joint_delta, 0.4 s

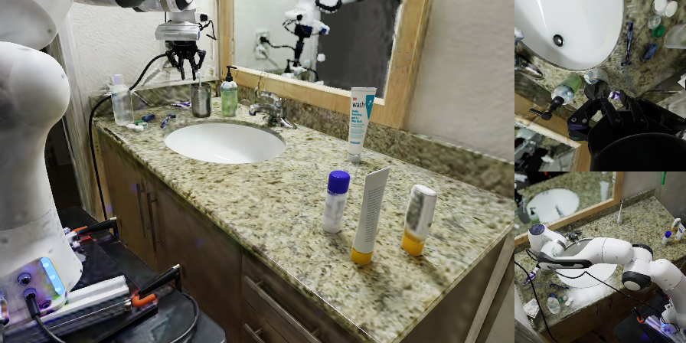R joints 29 49 7 -58 -6 114 -3, 675 440 143, 14 10 -99, -61 79 0, 35. Camera -89 -585 377, 67 60 -43, 68 -74 2

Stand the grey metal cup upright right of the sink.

R500536500522497515495501
